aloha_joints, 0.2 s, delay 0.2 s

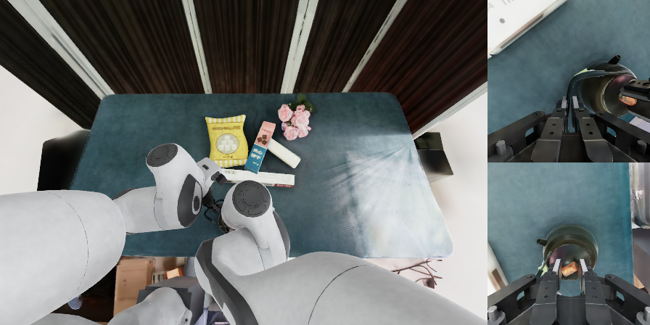R joints 31 -3 17 -160 25 165 81, 284 43 89, 3 18 -98, -98 21 0, 21. L joints -13 -3 -7 -161 -28 152 0, 327 114 71, -12 -18 -98, -62 -75 22, 5. Camera 183 -10 775, 40 3 -92, 4 -100 -2
[-0.223, -0.052, -0.117, -2.807, -0.488, 2.656, -0.001, 0.06, 0.543, -0.051, 0.294, -2.798, 0.443, 2.876, 1.409, 0.24]

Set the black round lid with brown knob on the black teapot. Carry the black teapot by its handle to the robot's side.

[-0.223, -0.052, -0.117, -2.808, -0.488, 2.656, -0.001, 0.00, 0.550, -0.041, 0.296, -2.800, 0.476, 2.897, 1.381, 0.01]
